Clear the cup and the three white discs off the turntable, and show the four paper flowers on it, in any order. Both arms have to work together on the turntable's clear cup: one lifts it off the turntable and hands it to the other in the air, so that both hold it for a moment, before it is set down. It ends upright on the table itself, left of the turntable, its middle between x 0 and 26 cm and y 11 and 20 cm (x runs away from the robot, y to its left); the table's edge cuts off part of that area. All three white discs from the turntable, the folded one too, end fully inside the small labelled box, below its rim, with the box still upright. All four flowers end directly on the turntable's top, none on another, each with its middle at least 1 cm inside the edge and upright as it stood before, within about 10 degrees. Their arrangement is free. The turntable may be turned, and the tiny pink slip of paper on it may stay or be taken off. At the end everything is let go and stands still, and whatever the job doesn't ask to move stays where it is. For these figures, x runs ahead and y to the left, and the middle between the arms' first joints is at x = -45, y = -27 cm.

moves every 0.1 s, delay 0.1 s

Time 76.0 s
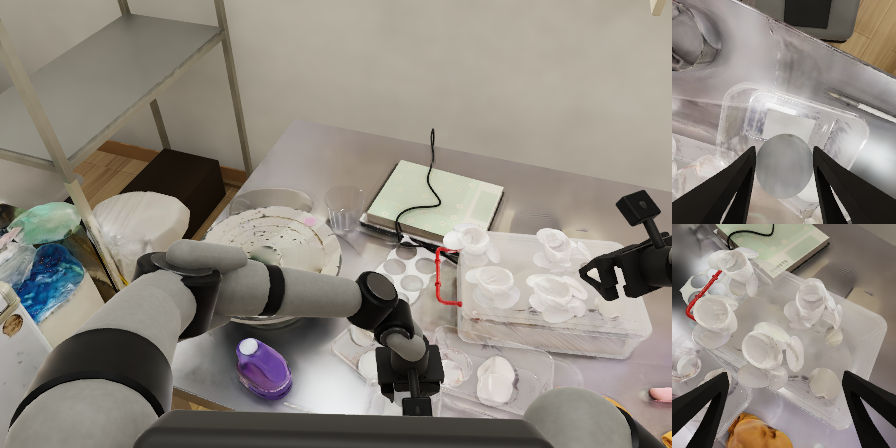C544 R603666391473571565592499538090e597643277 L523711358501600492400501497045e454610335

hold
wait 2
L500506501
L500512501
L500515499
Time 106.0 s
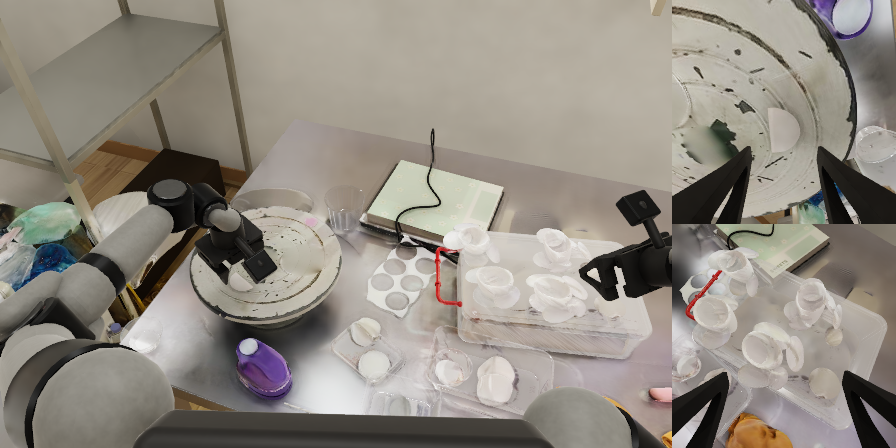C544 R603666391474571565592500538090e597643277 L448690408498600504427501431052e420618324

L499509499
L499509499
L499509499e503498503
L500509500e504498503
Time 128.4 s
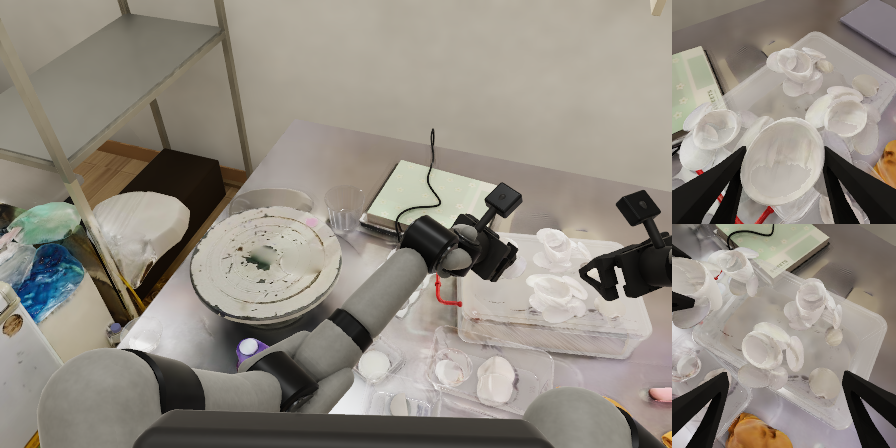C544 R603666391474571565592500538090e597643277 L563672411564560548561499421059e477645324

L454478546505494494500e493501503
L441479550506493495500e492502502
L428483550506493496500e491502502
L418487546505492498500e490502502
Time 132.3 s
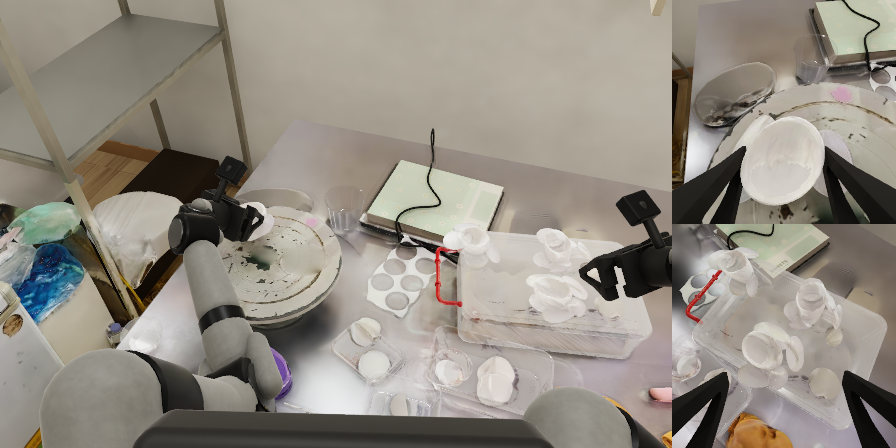C544 R603666391474571565592500538090e597643277 L452683442542561567584501446059e466649325

L499508499
L499504500
L499503500
L499503500499499500522
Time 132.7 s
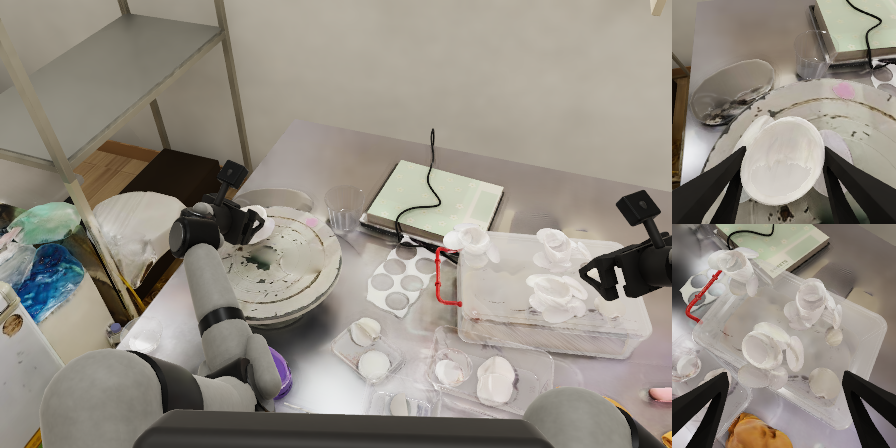C544 R603666391474571565592500538090e597643277 L451685442542561567584501446059e466649325

L499501500500499500522
L500502500500499500514
hold
hold
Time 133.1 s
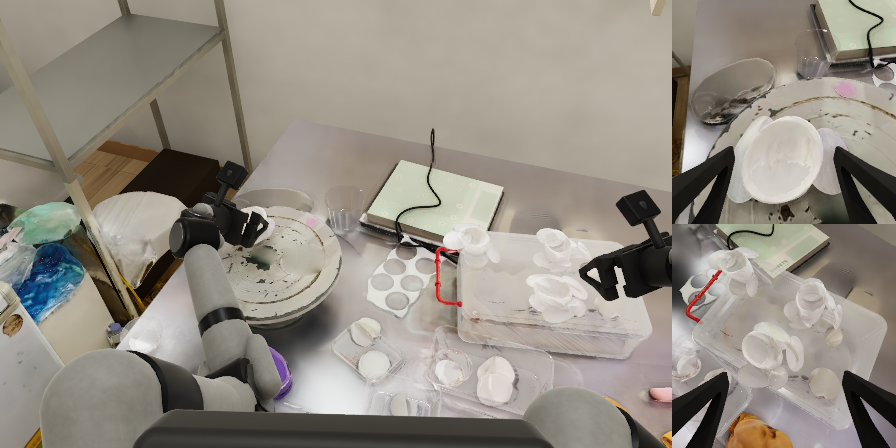C544 R603666391474571565592500538090e597643277 L451685442542561567584501446079e466649325

hold
hold
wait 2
L500494499
L499488498
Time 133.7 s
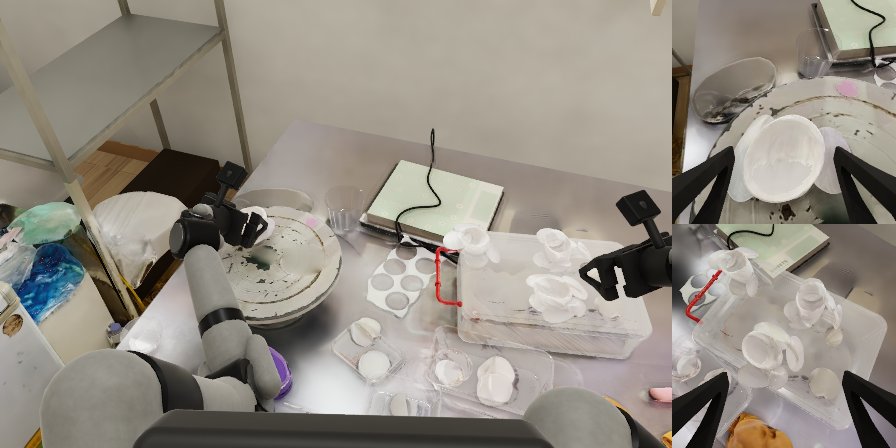C544 R603666391474571565592500538090e597643277 L451685441541561568585501447079e466650325

L499485497
L500485497
L500487496499501500510
L498488494499500500510
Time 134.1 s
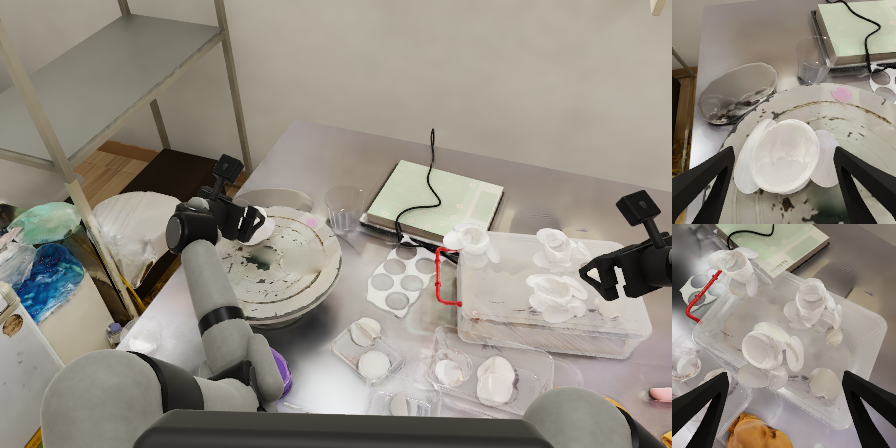C544 R603666391474571565592500538090e597643277 L450679440541561568585501447083e466650324

L498487494500500500506
L499488495
L500495497
L501499498
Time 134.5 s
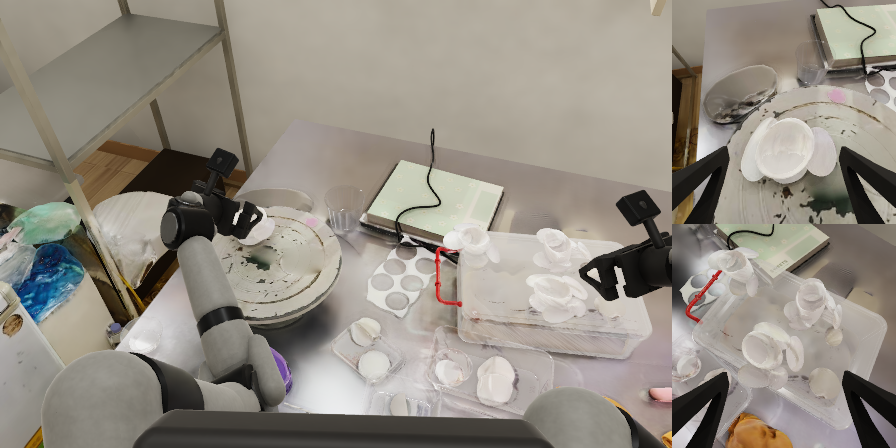C544 R603666391474571565592500538090e597643277 L449675439541561568585501448088e467651324

hold
hold
L502499500
L501499500
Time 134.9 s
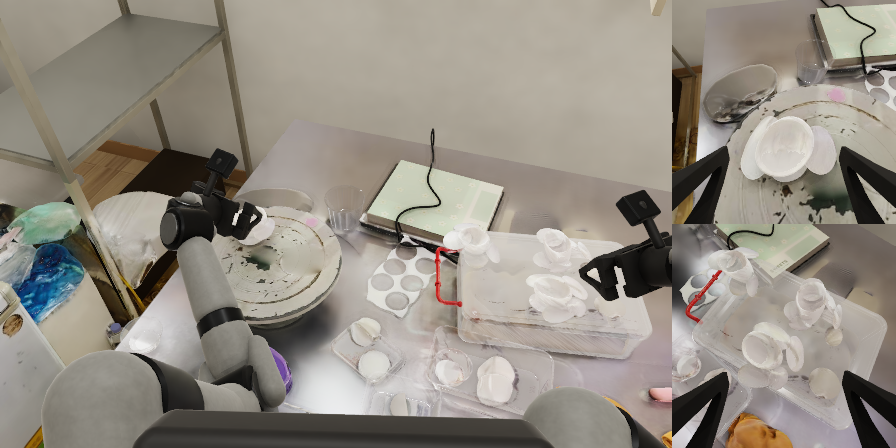C544 R603666391474571565592500538090e597643277 L449675438541561568585501447088e467651323

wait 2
L501496501500501501500e498499501
L501489504502502502500e495499501
L502480509505504504500e490499502
L502470513509505506500e484498502
L504458517511507508500e479496503
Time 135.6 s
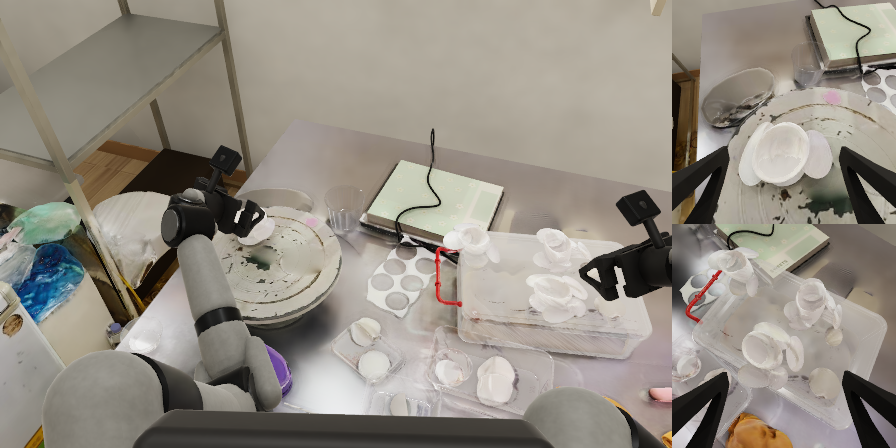C544 R603666391474571565592500538090e597643277 L451671440543559568582506444088e463651324

L509450518513509510500e475494504
L512447517515510511500e470492503
L518448513515512511500e467491502
L521452508513513511500e463487502
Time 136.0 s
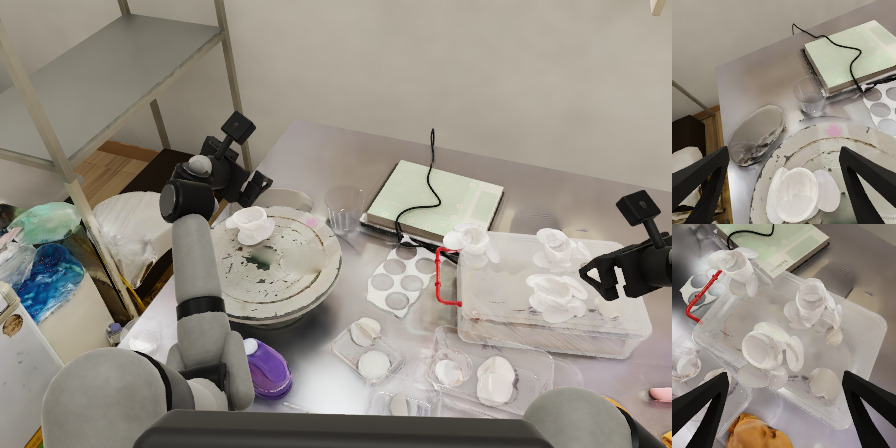C544 R603666391474571565592500538090e597643277 L459652446547551572571527435088e453648325

L525457503512514511500e460484501
L528463497511516511500e459480499
L528474490509516511500e457477497
L524485484506515510500e456473495
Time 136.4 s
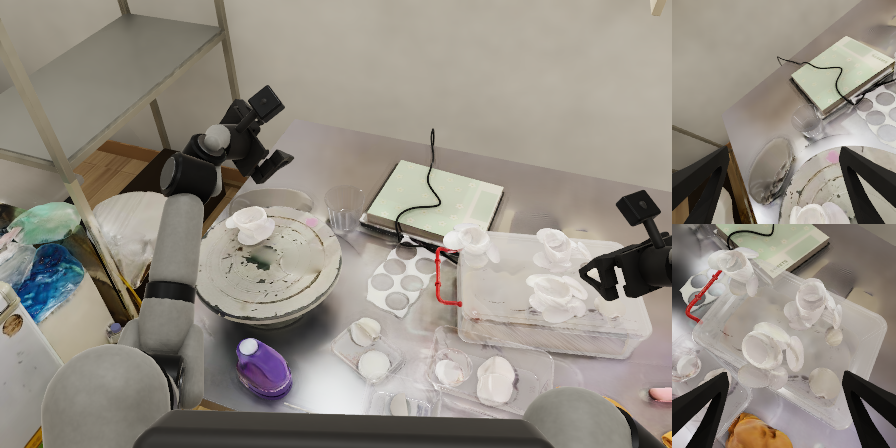C544 R603666391474571565592500538090e597643277 L473639444557547567550545426088e437641325

L520496479503514509500e456469492
L510505475500512508500e457465490
L500513470497510507500e458462486
L489519467494507505500e460459483
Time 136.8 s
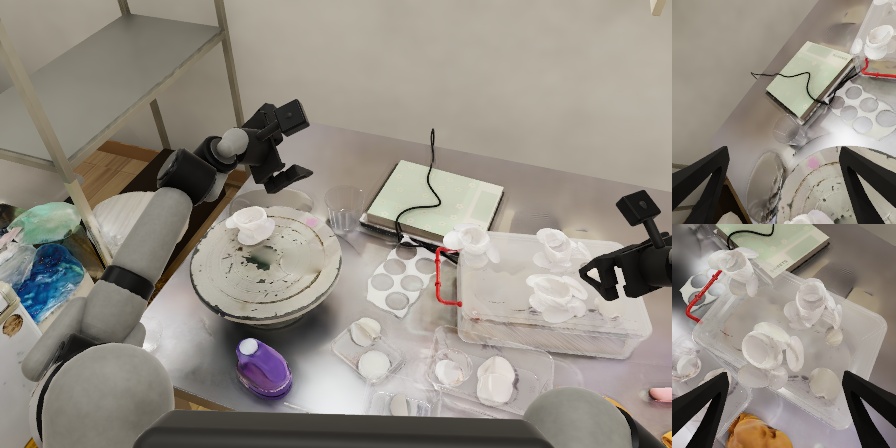C544 R603666391474571565592500538090e597643277 L481642433565554554530548417088e421629321

L477524466491503504500e463456479
L466525465490499503500e467455476
L456522464489495501500e470454472
L447518464489491499500e474454469
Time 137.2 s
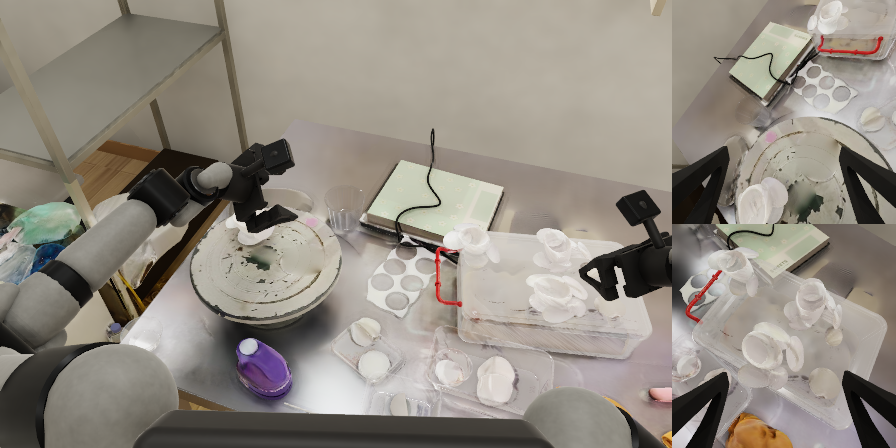C544 R603666391474571565592500538090e597643277 L471655417564563543527533410088e407613313

L440515465489487499500e478455467
L436511465490484498500e483456466
L436506465491482497500e487458465
L435501466492480497500e491461464
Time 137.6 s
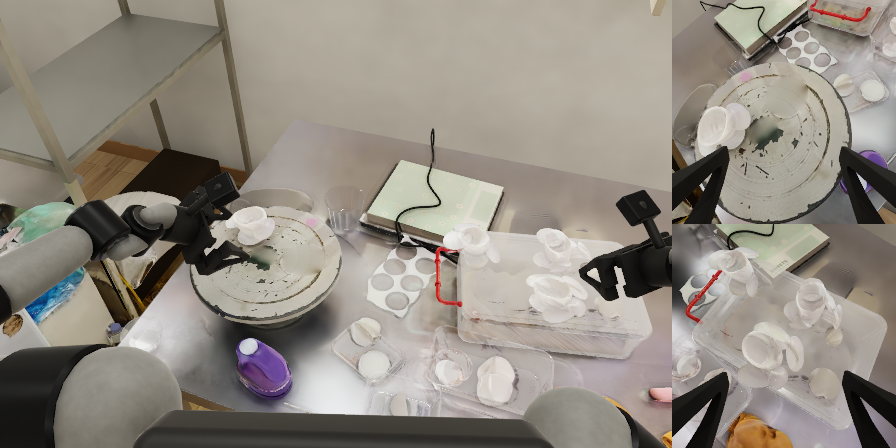C544 R603666391474571565592500538090e597643277 L447663402558569544547516413088e399596300

L436497468494479497500e495465465
L440494469495479497500e498469466
L445493470496479497500e500473469
L451492473498481497500e502476472
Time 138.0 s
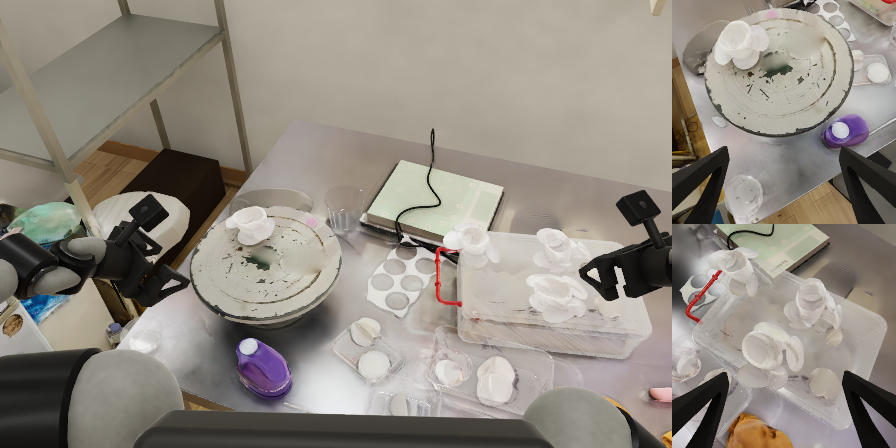C544 R603666391474571565592500538090e597643277 L423664389547571552571504430088e397584288

L458492477499483498500e503481476
L466491482500486499500e503485480
L475492487501490499500e503489485
L486495493501494499500e502494491
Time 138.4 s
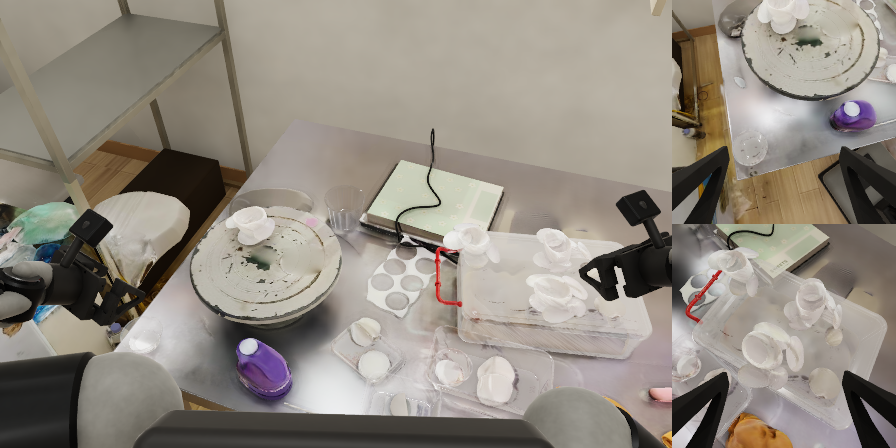C544 R603666391474571565592500538090e597643277 L409663380539571559583500445088e397578280

L493495499e501497496
L497494502
L497495502
L497496502
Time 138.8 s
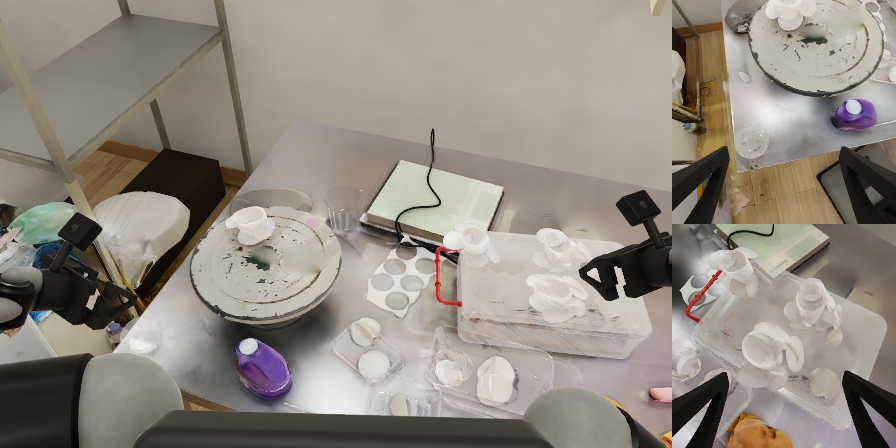C544 R603666391474571565592500538090e597643278 L408663380538571559584500446088e398577279

L497497501
L498497501
L497496502
L497497501
L498497501
L498497501
L498497501
L497497501
L498497501
L498497501
R499502501500499501500e499501501 L498497501
R496506506502496502500e497503502 L498497501
R493511510504492503500e495506504 L498496501
R488518511505487504500e493509505 L498497501
R485522510505485504500e492509506 L499498501
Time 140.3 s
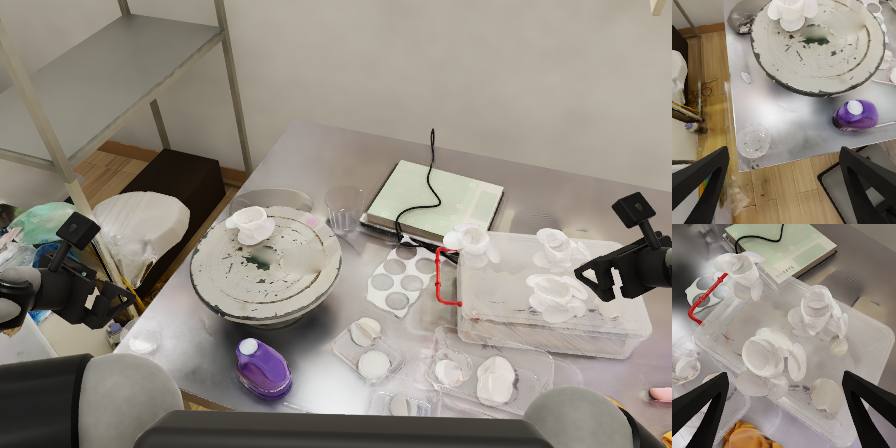C544 R601670395464566566588500548090e596645279 L408662380537571560585501447088e398577278

R482524507504484504500e492509507
R481523503503484503500e492508507
R484518500502487501500e493507505
R489511499501491500500e496504504
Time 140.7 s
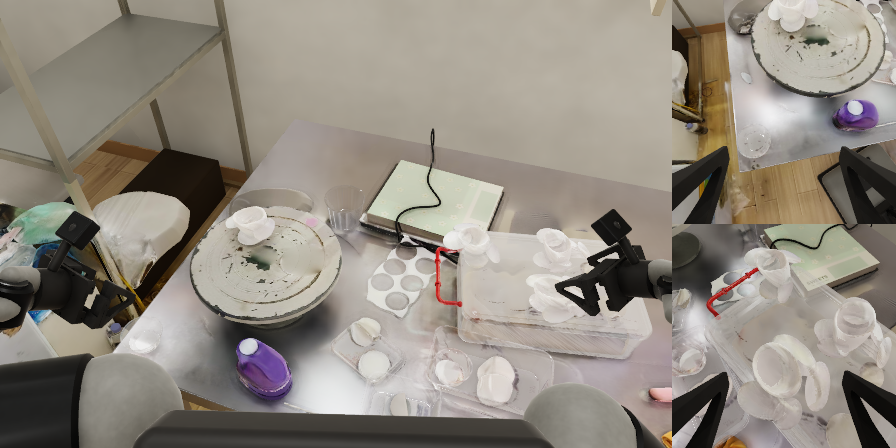C544 R594680396449562559576500565090e593648280 L408662380537571560585501447088e398577278

R495504500501496501500e498501503
hold
hold
hold
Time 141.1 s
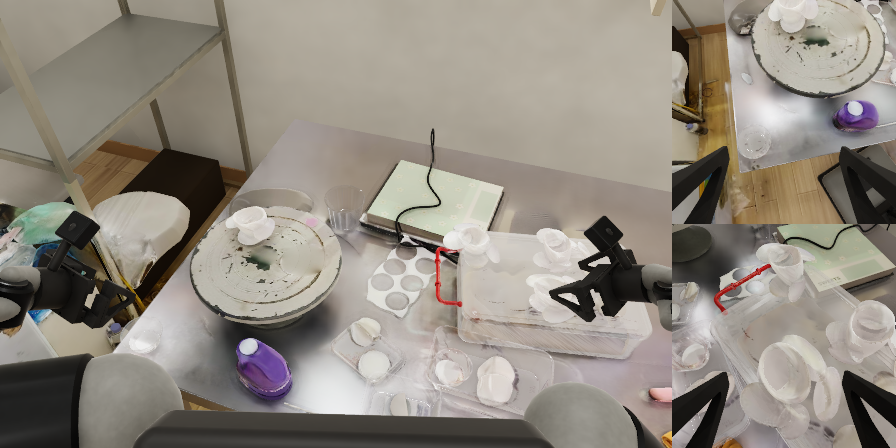C544 R593681396447562558574499568090e592649282 L408662380537571560585501447088e398577278

hold
R493512506500500500495
R488524511500500500495
R490520508500500500494
R498512505
R500509506
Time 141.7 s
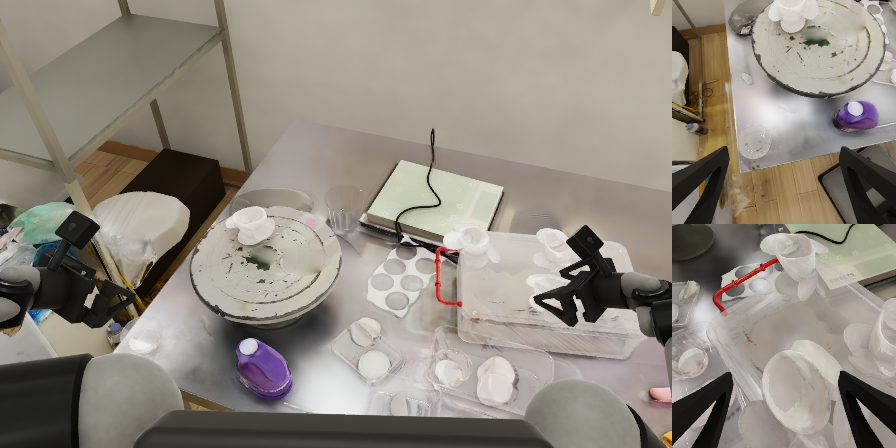C544 R589689399445561557573501569082e590651284 L408662380537571560585501447088e398577278

R501509505
R499508501
R502504501
R503502501
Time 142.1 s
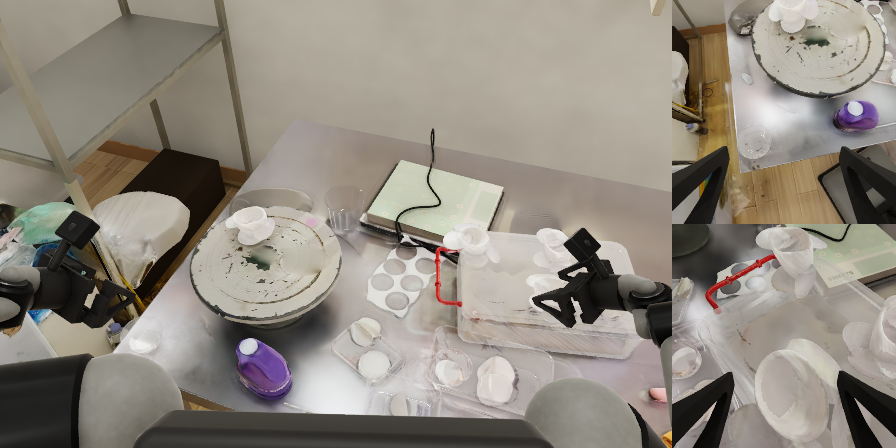C544 R589691399445561557573501569082e589651285 L408662380537571560585501447088e398577278

R502501501500501499495
R501500501500501499495
R501500501500501499492
R501501501500501499492
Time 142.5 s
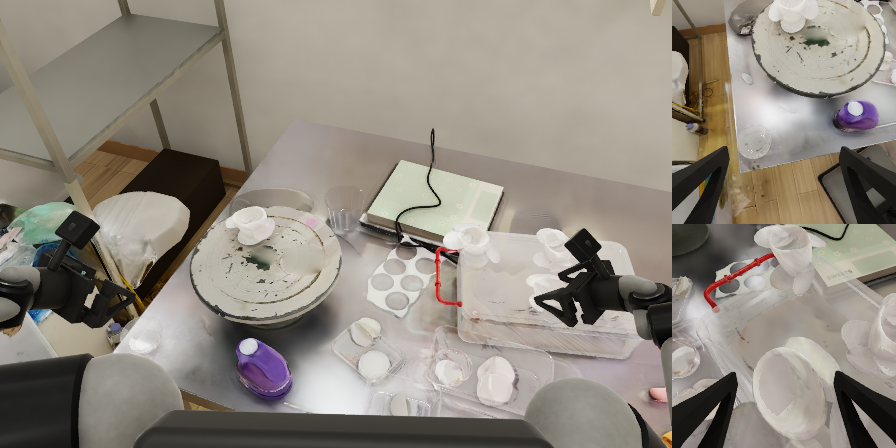C544 R589691399446561557573501568074e589651285 L408662380537571560585501447088e398577278

R501501501500501499492
R501501501500501499492
R501500501500501499492
R501501500500500499492
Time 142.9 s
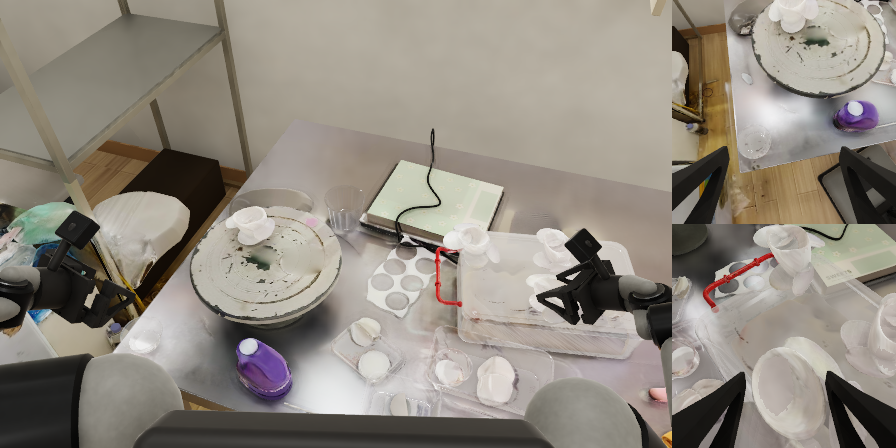C544 R590692400446561558573500568059e589651285 L408662380537571560585501447088e398577278

R500500500500500500492
R500500500500500500492
R499499500500500500492
R499499500500500500495
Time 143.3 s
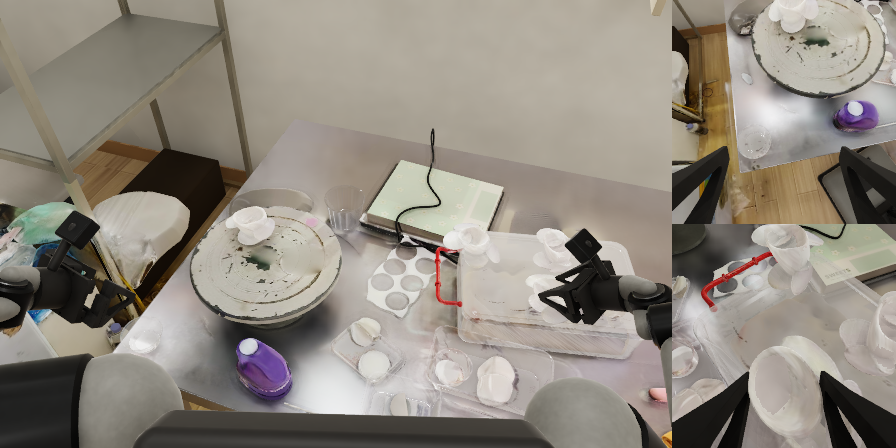C544 R590692400446561558573500568053e589651285 L408662380537571560585501447088e398577278

R500500500500500500495
R500495500500500499506
R499490500
R499476501
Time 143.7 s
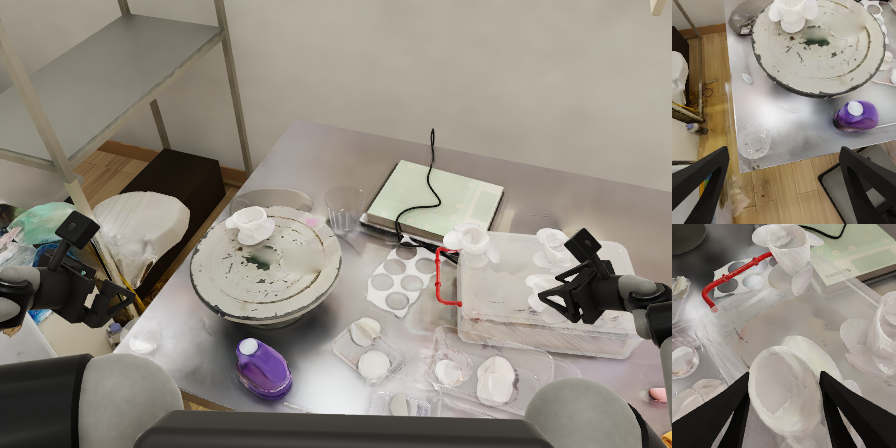C544 R588690400446562557573500568053e590650285 L408662380537571560585501447088e398577278

R501467500
R503475500
R500492499
hold
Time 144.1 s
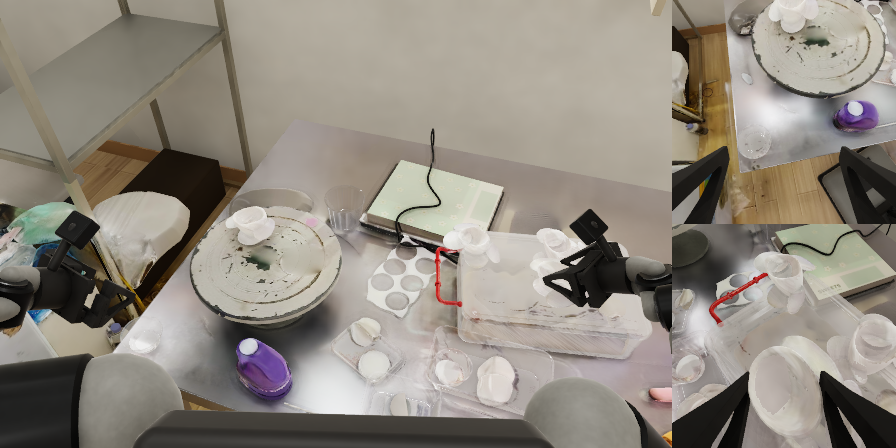C544 R590681401448562559574498567053e591649284 L408662380537571560585501447088e398577278

R499501498
R499500498
R500500498
R499501498
R499501498
R499500498
R499501498
R499501498
hold
R499501498
R485499498
R470497499499499501500
R464496501
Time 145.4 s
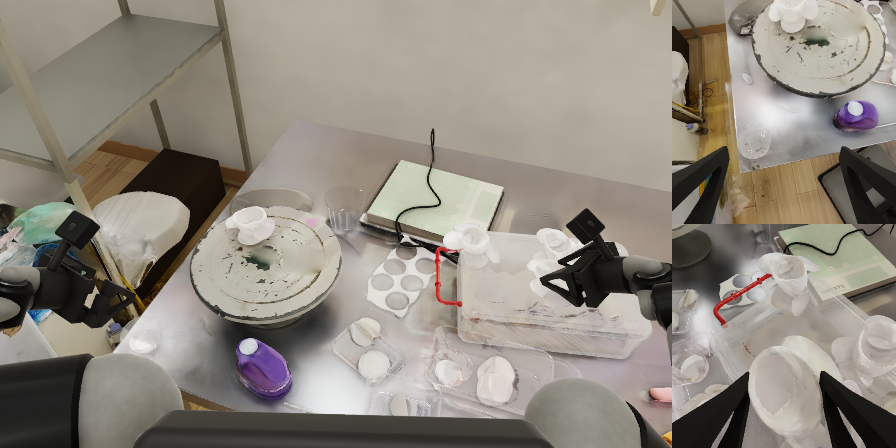C544 R584680400447562557573500568053e591649284 L408662380537571560585501447088e398577278

R464497501501499500500
R465497501
R465497501
R466497502500500500500
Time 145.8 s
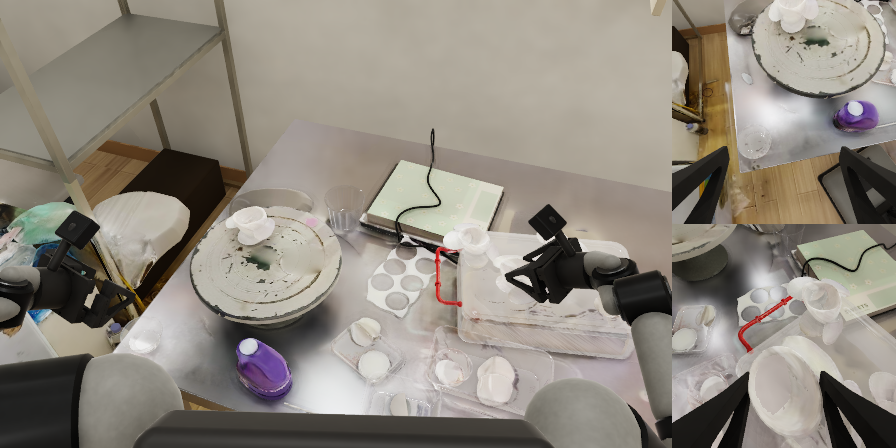C544 R569679401445562557572500569053e588652285 L408662380537571560585501447088e398577278

R466496502
R466494503501499499500
R466491504
R467491505
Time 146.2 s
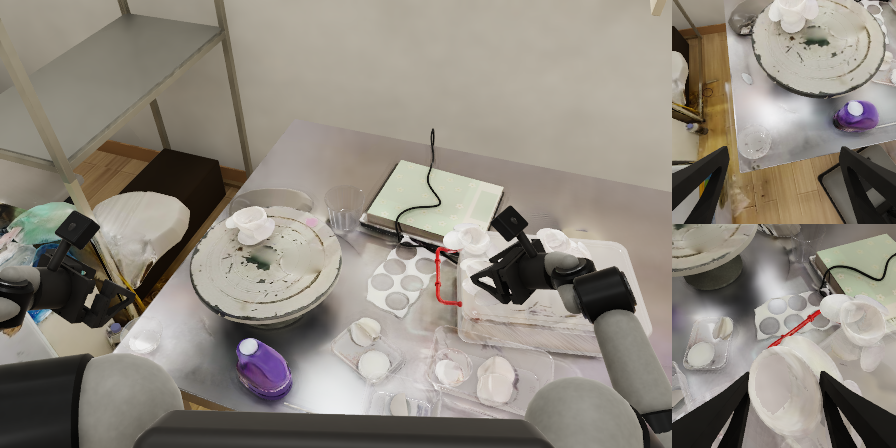C544 R555679401444562555571501571053e585654287 L408662380537571560585501447088e398577278

R466493504
R466492504502500500500
R466492504
R467492504501500499500
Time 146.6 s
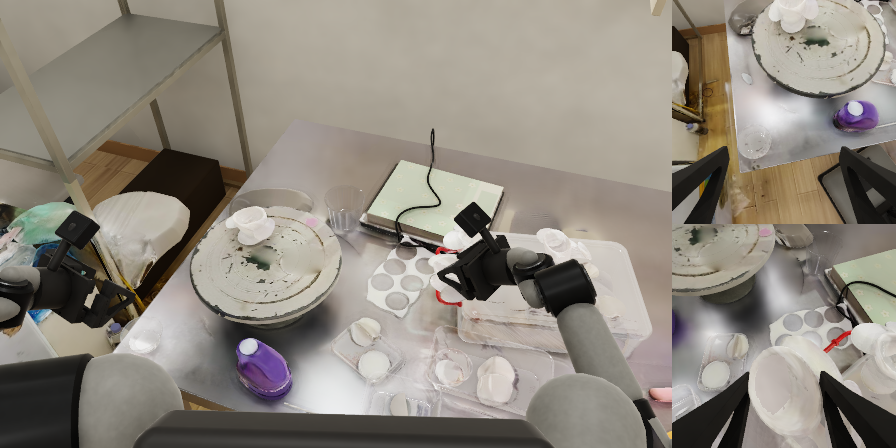C544 R540678402444562555570501571053e581656291 L408662380537571560585501447088e398577278

R465492503
R466491505502499500500
R466491505
R467493504
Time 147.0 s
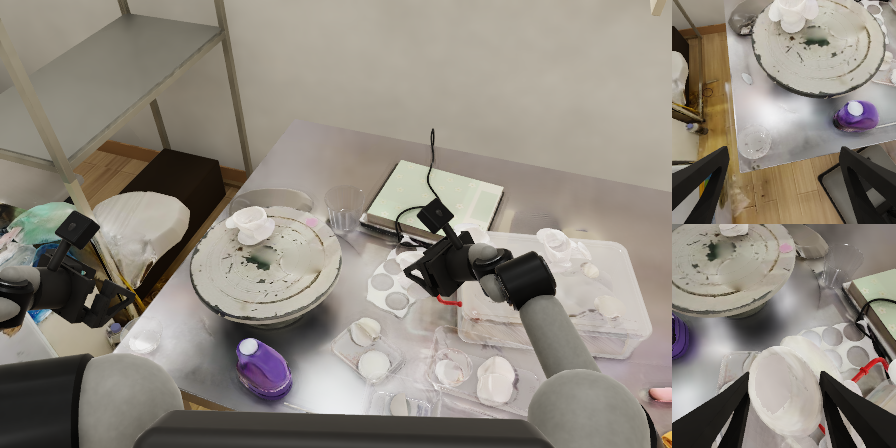C544 R526676403442562553569502573053e576657295 L408662380537571560585501447088e398577278

R467494504
R466495504501500499500
R467495504
R468495505
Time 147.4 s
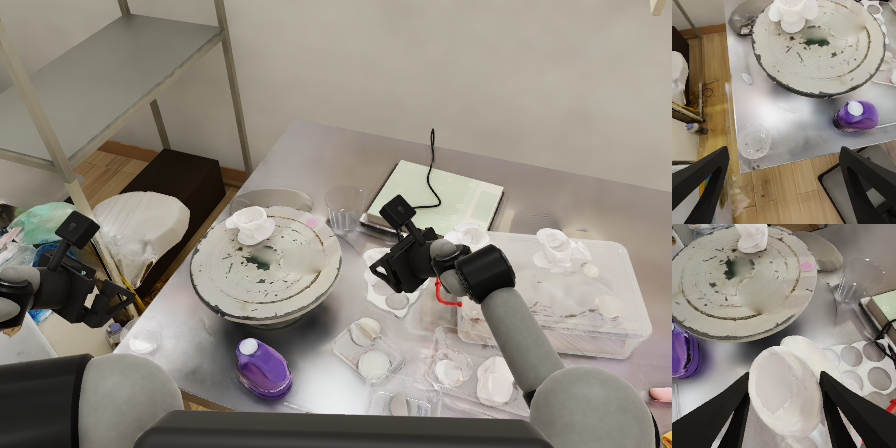C544 R511675403442562553568501573053e569658300 L408662380537571560585501447088e398577278

R467495505501500500500
R466496504
R467496504
R466496504501500499500
